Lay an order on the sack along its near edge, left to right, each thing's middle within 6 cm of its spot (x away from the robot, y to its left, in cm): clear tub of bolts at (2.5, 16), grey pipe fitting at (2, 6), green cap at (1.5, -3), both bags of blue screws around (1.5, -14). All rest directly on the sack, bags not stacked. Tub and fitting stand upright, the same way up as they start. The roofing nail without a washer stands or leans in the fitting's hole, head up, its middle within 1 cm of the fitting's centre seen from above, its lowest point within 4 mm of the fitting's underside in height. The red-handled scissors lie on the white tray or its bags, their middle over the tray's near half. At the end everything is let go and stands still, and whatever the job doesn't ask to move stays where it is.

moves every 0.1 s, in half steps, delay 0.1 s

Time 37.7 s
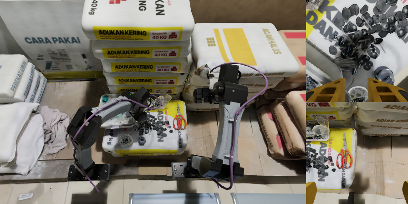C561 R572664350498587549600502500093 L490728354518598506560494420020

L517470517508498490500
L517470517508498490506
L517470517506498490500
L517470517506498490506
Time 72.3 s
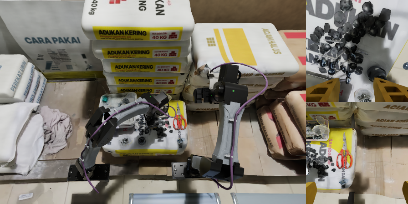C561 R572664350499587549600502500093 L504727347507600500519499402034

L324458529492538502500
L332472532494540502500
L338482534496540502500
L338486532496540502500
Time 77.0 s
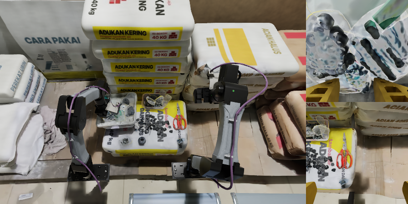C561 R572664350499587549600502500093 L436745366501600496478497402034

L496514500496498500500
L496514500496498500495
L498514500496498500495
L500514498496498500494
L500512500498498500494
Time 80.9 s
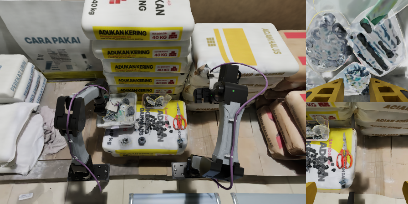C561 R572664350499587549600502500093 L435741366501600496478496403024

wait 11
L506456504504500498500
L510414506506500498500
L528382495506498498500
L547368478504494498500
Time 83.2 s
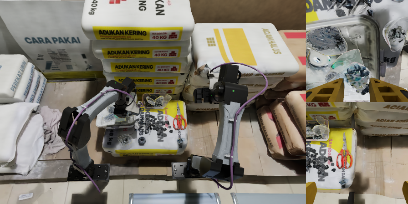C561 R572664350499587549600502500093 L472716352501600499480500402023

L626522432499454514500
L625532434499462516500
L625548440501472514500
L625560444502478510500
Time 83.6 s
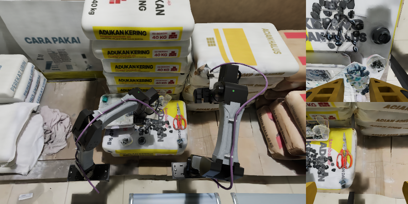C561 R572664350499587549600502500093 L495717341499600500492500400023

L623576450504480506500
L626586458504484502500
L622594458504486502500
L620600458502486502500
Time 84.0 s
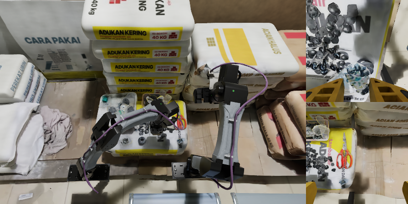C561 R572664350499587549600502500093 L513725333496600499495499400023

L610604461502488500500
L602608463502490498500
L567608475502494498500
L545608486502496498500
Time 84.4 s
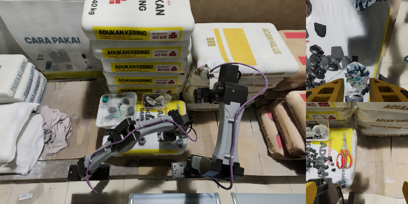C561 R572664350499587549600502500093 L531740325495600499497499400023

L522590495
L514578497
L506566496502498500500
L498564492
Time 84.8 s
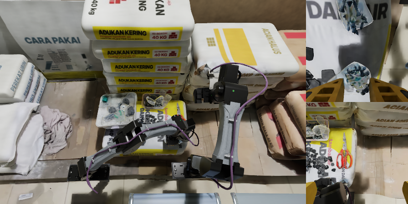C561 R572664350499587549600502500093 L535748324496600500496500400023

L496562492
L492562492500496506500
L494556494500496506500
L494552494500496506500
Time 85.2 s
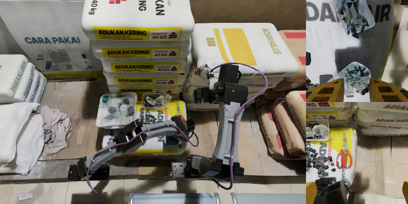C561 R572664350499587549600502500093 L535750324496600500496500400023

L496548494
L498544494
L498542494
L498542494
L498542494
L498542494
L498542494
L498542494
L498540494
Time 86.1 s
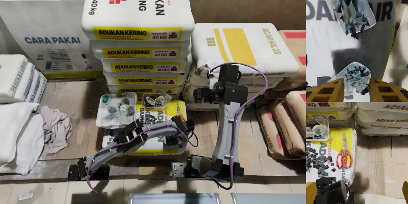C561 R572664350499587549600502500093 L535752324495600500496500400023

L496536496
L496524498
L496516498
L496514498
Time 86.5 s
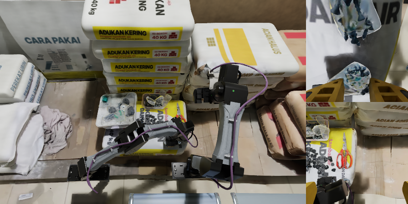C561 R572664350499587549600502500093 L535755324494600499498499400023

L496514498
L496514498
L496514498
L496514498
L496514498
L496514498
L496512496
L494512496
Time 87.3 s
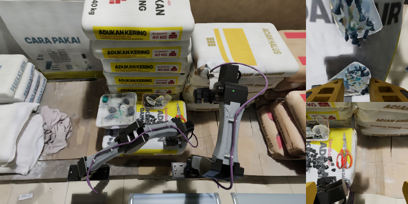C561 R572664350499587549600502500093 L535755324494600499499499400023

L494512496
L494512496500502502515
L494512496498502502516
L496508496500502502510
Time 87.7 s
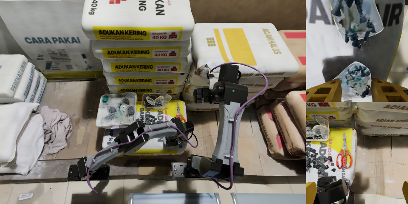C561 R572664350499587549600502500093 L535756324495600500499499400033

L496506500
L496506500
L496506502
L504456494500500498500
L513404487500500494500
L498356498500502494500
L485310511500504492500
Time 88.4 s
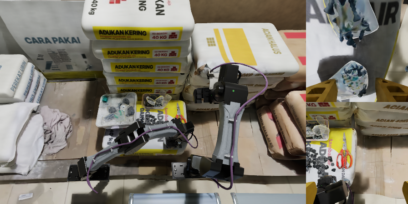C561 R572664350499587549600502500093 L535755323494600499499499400038

L442308539505508488500
L401326557507514486500
L354366573505518488500
L342404580505522488500
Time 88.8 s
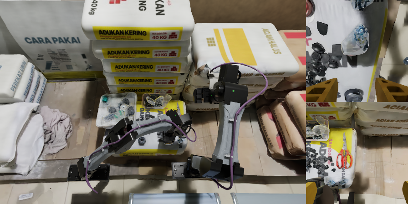C561 R572664350499587549600502500093 L526733327497600500497500400038

L352426581505526482500
L366430579507530476500
L372432582509532470500
L374434582510532468500
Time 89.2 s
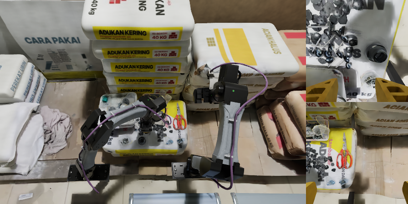C561 R572664350499587549600502500093 L497726340499600500493499400038

L370442582510532466500
L370452582510532466500
L370466578504532466500
L370476574500534468500
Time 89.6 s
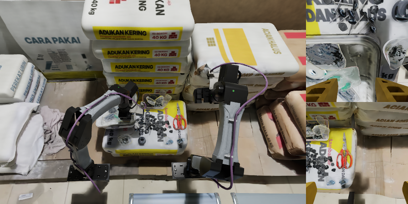C561 R572664350499587549600502500093 L471721354509600500489501401038

L368482574502534468500
L366486575503534470500
L372486582501534470500
L378484584500532468500
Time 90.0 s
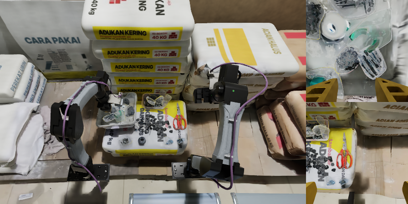C561 R572664350499587549600502500093 L447722367518598501485503401038

L401488599498530468500
L423494604496526468500
L472524575493522472500
L510552537489518473500
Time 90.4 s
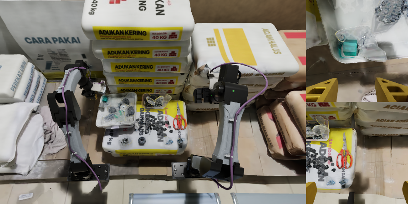C561 R572664350499587549600502500093 L422725391528596503478509403038

L543554490485516477500
L551544487491512482500
L543514490499508486500
L532498496503506488500
